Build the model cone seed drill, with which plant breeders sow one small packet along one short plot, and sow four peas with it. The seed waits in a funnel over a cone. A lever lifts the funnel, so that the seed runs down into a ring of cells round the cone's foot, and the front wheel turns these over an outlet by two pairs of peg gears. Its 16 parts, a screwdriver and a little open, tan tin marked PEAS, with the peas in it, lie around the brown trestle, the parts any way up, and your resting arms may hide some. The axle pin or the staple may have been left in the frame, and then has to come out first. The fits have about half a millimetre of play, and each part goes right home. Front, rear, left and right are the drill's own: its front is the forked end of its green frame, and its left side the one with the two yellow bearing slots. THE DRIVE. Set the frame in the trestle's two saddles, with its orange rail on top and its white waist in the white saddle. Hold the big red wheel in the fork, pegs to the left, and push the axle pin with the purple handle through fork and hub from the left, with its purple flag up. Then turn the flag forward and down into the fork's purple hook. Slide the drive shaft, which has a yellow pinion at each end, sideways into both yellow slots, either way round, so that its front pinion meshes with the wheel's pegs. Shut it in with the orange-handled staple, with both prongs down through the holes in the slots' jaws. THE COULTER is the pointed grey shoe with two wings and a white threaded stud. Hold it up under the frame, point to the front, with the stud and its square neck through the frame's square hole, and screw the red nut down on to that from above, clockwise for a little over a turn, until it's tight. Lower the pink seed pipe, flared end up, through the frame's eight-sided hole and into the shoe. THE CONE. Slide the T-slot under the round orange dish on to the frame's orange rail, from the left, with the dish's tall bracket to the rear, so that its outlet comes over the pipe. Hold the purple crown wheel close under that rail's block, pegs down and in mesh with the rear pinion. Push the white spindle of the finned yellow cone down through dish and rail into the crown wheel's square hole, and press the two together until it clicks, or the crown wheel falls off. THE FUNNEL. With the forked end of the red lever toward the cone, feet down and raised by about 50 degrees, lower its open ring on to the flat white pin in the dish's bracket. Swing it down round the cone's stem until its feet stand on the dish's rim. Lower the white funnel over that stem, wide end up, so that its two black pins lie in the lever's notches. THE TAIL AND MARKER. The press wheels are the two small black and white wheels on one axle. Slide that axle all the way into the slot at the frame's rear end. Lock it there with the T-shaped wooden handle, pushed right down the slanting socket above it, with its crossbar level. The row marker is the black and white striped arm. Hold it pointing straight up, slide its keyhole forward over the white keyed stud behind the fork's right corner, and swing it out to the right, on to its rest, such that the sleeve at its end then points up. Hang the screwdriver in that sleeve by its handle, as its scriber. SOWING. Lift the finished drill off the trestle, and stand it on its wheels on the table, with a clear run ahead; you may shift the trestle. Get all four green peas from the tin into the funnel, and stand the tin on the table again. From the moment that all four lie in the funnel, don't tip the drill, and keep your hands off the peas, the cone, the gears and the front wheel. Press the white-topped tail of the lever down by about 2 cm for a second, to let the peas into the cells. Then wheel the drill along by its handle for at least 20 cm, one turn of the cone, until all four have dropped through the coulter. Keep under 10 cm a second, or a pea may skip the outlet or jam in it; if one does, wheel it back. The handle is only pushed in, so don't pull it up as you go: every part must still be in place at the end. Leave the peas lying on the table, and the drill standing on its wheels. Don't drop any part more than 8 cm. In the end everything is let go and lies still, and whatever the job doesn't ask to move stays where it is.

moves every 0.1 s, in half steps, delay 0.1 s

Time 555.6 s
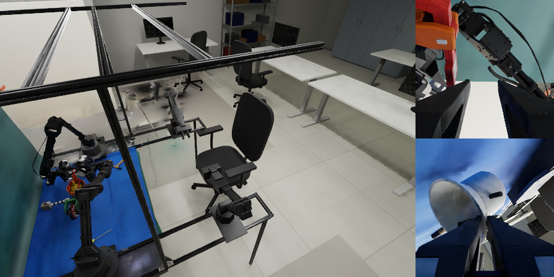C539 R267778499544559568451452573002 L288735466400500497500400494023

R499490497 L462428487512508503500
R499490497 L458420485514512504500
R497488496 L449406481514512507500
R497490496 L458426480511508505500
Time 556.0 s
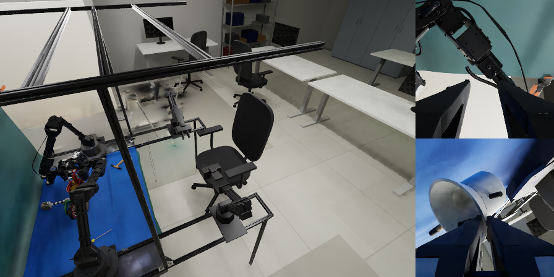C539 R267777499544558568451452573002 L282725466400499503501401489023

R498490495 L457428478511508505500
R498488495 L457424478509514504500
R497488492496502503499 L452410475510516507500
R497490492 L459430474508510506500
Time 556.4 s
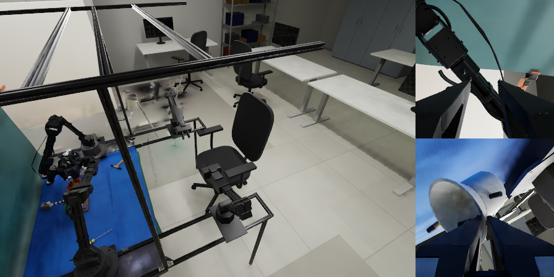C539 R267775499544558568451452573002 L275716464401497511502401486023

R495490491 L456436471506512505500
R493486488496502500499 L454432472504518506500
R492482485 L446422465503520508500
R493486488 L455438468504512506500
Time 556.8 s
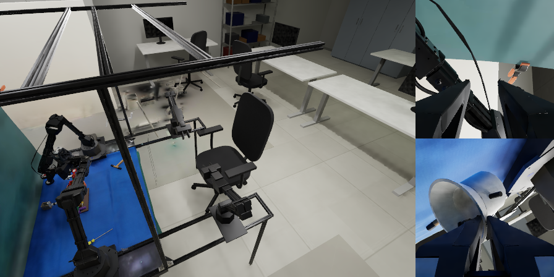C539 R267773498544559568451453573002 L267706461403494522503401485023

R488472479490502498499 L455444459497516505505
R481454469484504497499 L456450453491522505505
R480448468482504496499 L457448451491522505500
R481440465478502496499 L458466445490518502500
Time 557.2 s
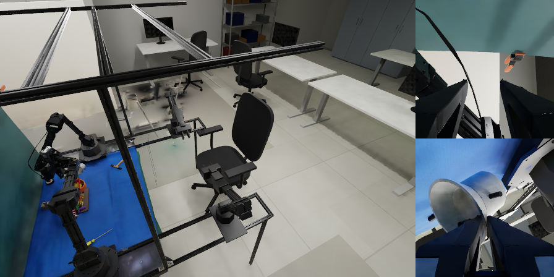C539 R265768496546561564450457576002 L260700456406493532504401489028

R480432462473500496499 L465486448487518500500
R482426458471500495499 L473498454485520499500
R486448469479500497499 L483494466491512500500
R489446473478500499499 L484506464490510498500
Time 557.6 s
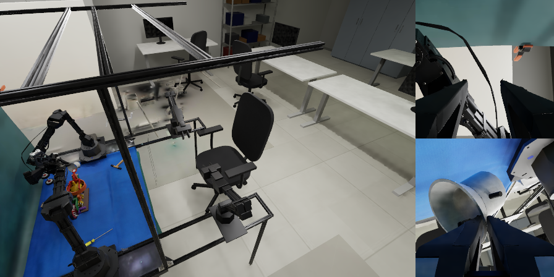C539 R263757491547568556449469580002 L254699449410497543503400498028

R488436470474498499499 L487520463486512493500
R487420467469496496499 L487530458482516491500
R490416469467494495499 L483540448480514491500
R494416471464492496499 L484550444479514488500
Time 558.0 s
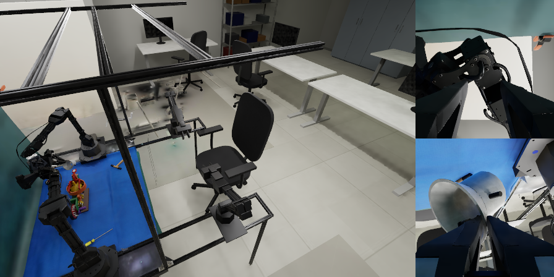C539 R262745487547574547446482582002 L253705444414506551499400509028

R497422474468490498499 L492548452482512487500
R500428476468490498499 L498550453484512486505
R505432476469488496499 L502558453483512485505
R507432477469486496499 L503560451481510484500
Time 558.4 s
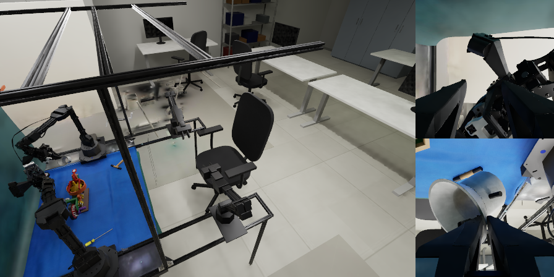C539 R262733484546581536441498581002 L252716436420519557492403522031

R511438476470484497499 L505560447484508483500
R518442475470484497499 L508562446484508482500
R521444474470482497499 L510564447484508482500
R514460480478488499499 L505538461491504487500
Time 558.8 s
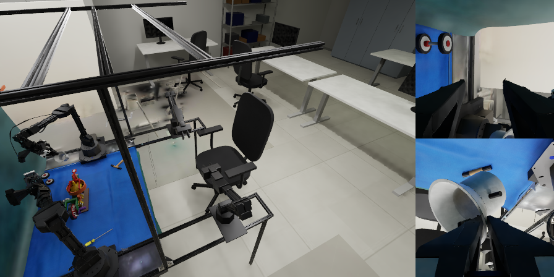C539 R264723482545585528434511574002 L253728429427535559484408535032

R517466479478486499499 L510538460493504488500
R520464476477484498499 L518548458490506484500
R526460473473480496499 L518560447490506480500
R519468478479486497499 L511540459494502484500
